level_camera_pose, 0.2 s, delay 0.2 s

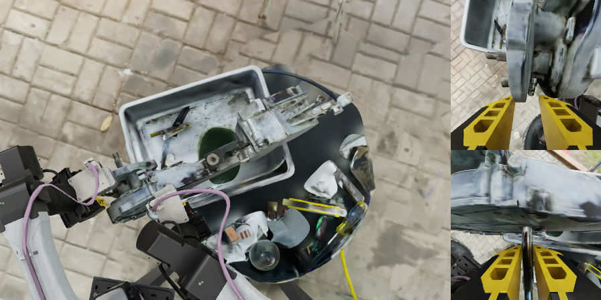R -104 971 10, -25 81 53, 89 -3 45, 16. L -275 959 46, 37 92 13, 51 -8 -86, 35. Camera 1193, 0 99 14, 100 0 0
R474743253475581553589497545016 L431740262537592513551492414035

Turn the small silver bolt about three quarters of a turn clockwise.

R474744253475582552590499544000 L431740263538591514551492414035
